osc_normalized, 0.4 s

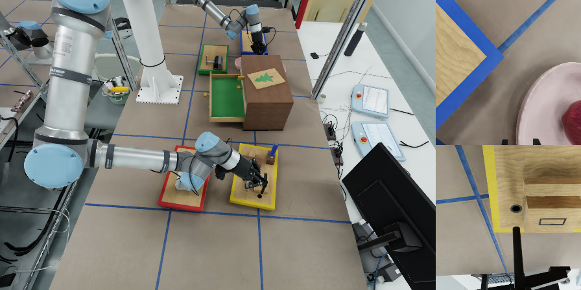R 584 -730 191, 74 -11 -67, 15 99 0, 12. L 657 312 62, 32 -32 -89, 64 -62 46, 30. Camera 415 -1131 1006, -2 57 -82, 100 5 1

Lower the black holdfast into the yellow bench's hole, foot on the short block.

[0.002, 0.001, -0.077, 0.012, 0.009, 0.015, 1.00, 0.000, 0.000, 0.000, 0.000, 0.000, 0.000, 0.32]
